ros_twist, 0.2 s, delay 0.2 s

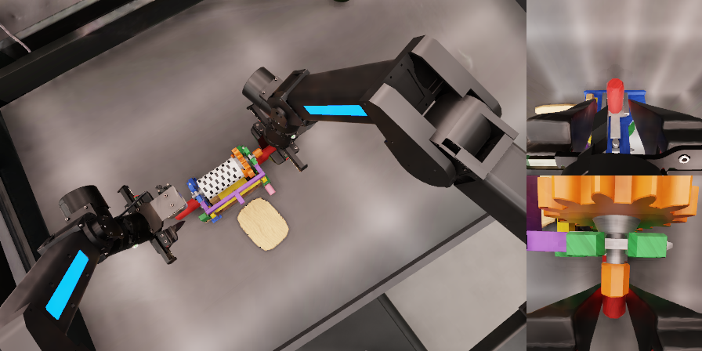R 455 -97 34, 0 26 -97, 100 2 0, 23. L 454 145 63, 1 -51 -86, 100 0 1, 39. Camera 298 22 767, 16 -11 -98, -58 -81 -1

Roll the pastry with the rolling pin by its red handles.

right_twist: {linear: {x: 0.000, y: 0.000, z: 0.000}, angular: {x: 0.00, y: 0.00, z: 0.00}}
right_gripper: {position: 0.000}
left_twist: {linear: {x: 0.001, y: -0.032, z: -0.057}, angular: {x: 0.00, y: 0.00, z: 0.00}}
left_gripper: {position: 0.040}
